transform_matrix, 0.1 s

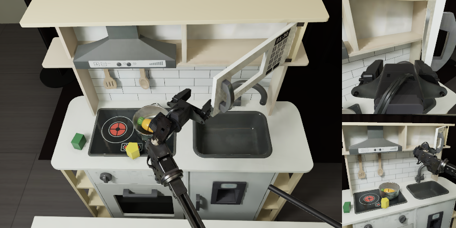R 260 -30 287, 79 -61 -9, -61 -79 2, 51. Camera -200 12 830, 61 3 -79, -2 -100 -5
matrix: 0.086 -0.609 0.788 0.260 -0.034 -0.793 -0.609 -0.030 0.996 0.025 -0.089 0.287; gripper: 0.051

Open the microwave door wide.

matrix: 0.060 -0.629 0.775 0.227 -0.044 -0.777 -0.627 -0.061 0.997 0.003 -0.075 0.291
